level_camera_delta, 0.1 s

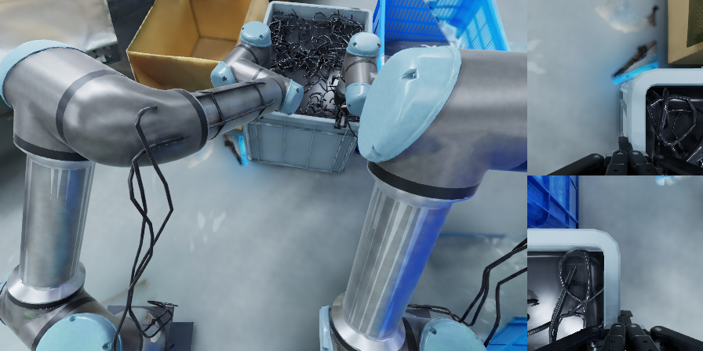R 223 773 578, -1 100 -1, -19 -1 -98, 0. L -36 774 629, 0 100 0, 19 0 98, 0. Camera 1126, -3 89 45, 100 3 0

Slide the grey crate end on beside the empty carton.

R504499510501500500500 L503500510500500500500
